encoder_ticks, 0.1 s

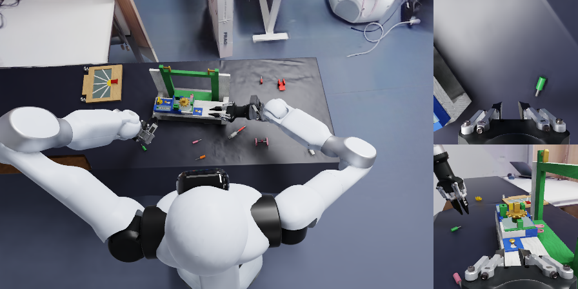R joints -6 36 -50 90 59 2 -38, 509 -31 113, 27 90 -34, 95 -30 -3, 23. L joints 105 57 -39 -115 -22 11 22, 446 279 79, 28 4 -96, -74 64 -19, 27. Camera -28 -21 1167, 34 -2 -94, -9 -100 -1
1978,2454,1477,3069,2722,2065,1615,23,3248,2698,1609,736,1803,2174,2295,27

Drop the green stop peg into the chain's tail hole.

1978,2454,1477,3069,2722,2065,1615,23,3260,2738,1627,653,1855,2283,2261,30
